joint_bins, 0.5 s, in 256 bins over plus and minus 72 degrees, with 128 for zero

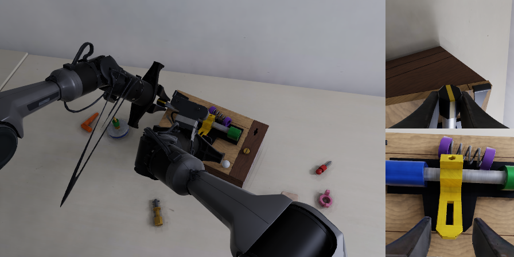R joints 55 125 -94 -50 59 96, 397 3 127, 67 -21 -71, -28 -96 1, 38. L joints -13 120 -89 -30 35 -61, 495 115 123, 44 -41 -80, 79 -24 56, 20. Camera 9 -63 697, 59 12 -80, 20 -98 0

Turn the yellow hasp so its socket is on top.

128 128 128 128 127 127 47 128 128 128 128 128 128 0
